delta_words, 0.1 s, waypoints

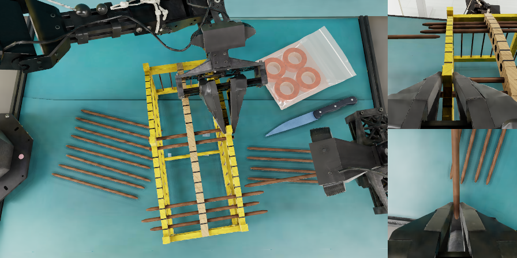R 271 528 91, 0 100 0, -15 0 99, 4. L 56 504 159, 15 30 -94, -99 1 -15, 9. Camera 694, -1 96 29, 100 1 0

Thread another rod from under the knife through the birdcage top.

R left 2 up 2 away 1 tipaway 0 close 4 L down 12 tipaway 1 tipleft 1 close 9
